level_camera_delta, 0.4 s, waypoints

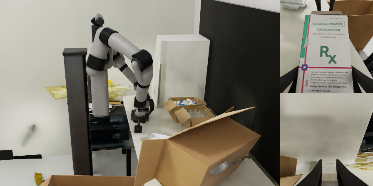R 9 808 1715, 9 77 64, -99 0 14, 20. L 26 811 1856, -12 45 -88, -99 -1 13, 70. Camera 866, 0 34 94, 100 0 0

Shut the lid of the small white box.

R502481526501500499499 L500500500500500500497
